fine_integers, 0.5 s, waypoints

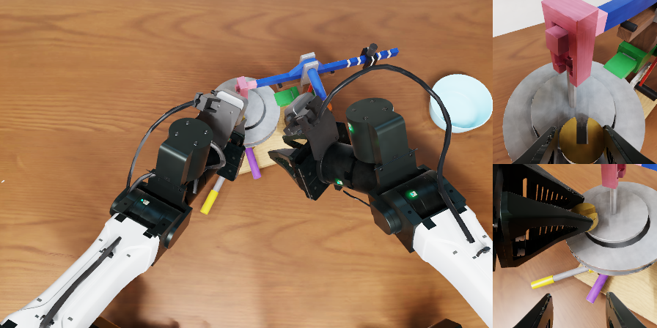R 302 -16 208, 43 69 -58, 76 -63 -19, 31. L 356 59 187, 77 -42 -48, -47 -88 0, 28. Camera 35 35 898, 33 1 -94, 1 -100 0
30190,-1600,20836,-22152,-9136,-10001,3123,35624,5892,18749,24293,-6082,14418,2806

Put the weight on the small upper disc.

30190,-1599,20836,-22152,-9137,-10001,3010,36187,6122,19086,24340,-5808,14636,0
